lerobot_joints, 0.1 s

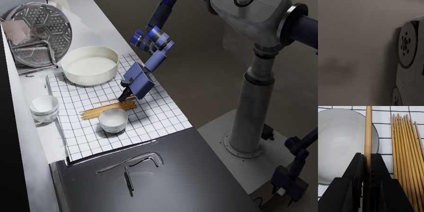R joints 0 94 45 -94 -11 104 54, 734 -119 108, 69 -19 -70, -26 -97 1, 5. L joints 74 90 -79 -82 10 45 -17, 214 423 -405, 14 0 -99, 2 -100 1, 82. Base. Camera 1230 788 893, -47 -62 -63, -80 60 0
{"right_j1.pos": -0.3, "right_j2.pos": 93.7, "right_j3.pos": 44.6, "right_j4.pos": -94.4, "right_j5.pos": -11.2, "right_j6.pos": 104.1, "right_j7.pos": 54.1, "right_grip.pos": 6, "left_j1.pos": 74.2, "left_j2.pos": 90.1, "left_j3.pos": -78.6, "left_j4.pos": -82.2, "left_j5.pos": 9.8, "left_j6.pos": 45.1, "left_j7.pos": -17.3, "left_grip.pos": 100, "forward.pos": 0.0, "left.pos": 0.0, "turn_left.pos": 0.0}

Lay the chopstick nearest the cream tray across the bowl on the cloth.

{"right_j1.pos": -0.5, "right_j2.pos": 97.3, "right_j3.pos": 44.6, "right_j4.pos": -90.5, "right_j5.pos": -12.0, "right_j6.pos": 99.9, "right_j7.pos": 51.3, "right_grip.pos": 0, "left_j1.pos": 74.2, "left_j2.pos": 90.1, "left_j3.pos": -78.6, "left_j4.pos": -82.2, "left_j5.pos": 9.8, "left_j6.pos": 45.1, "left_j7.pos": -17.3, "left_grip.pos": 100, "forward.pos": 0.0, "left.pos": 0.0, "turn_left.pos": 0.0}
